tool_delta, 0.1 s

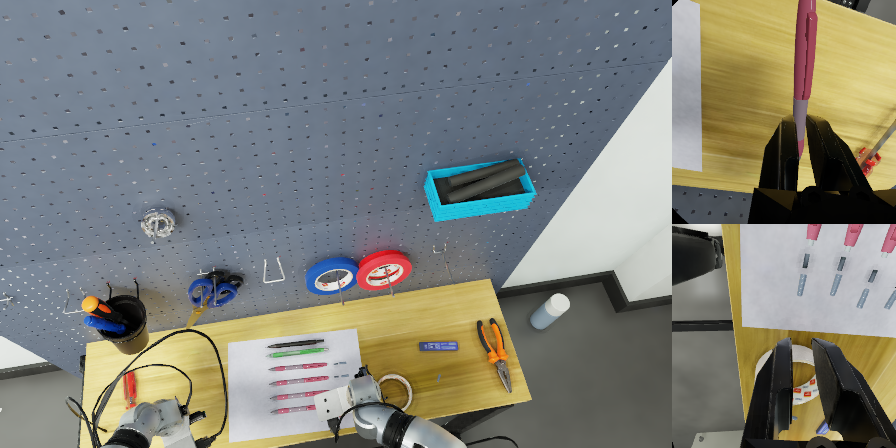R 61 1080 187, 1 99 12, -26 -11 96, 14. L -302 1085 143, -6 99 9, -90 -2 -43, 8. Camera 1132, 1 87 49, 100 -1 0

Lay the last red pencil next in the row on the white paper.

R490499499501505494500 L514457493502500475492
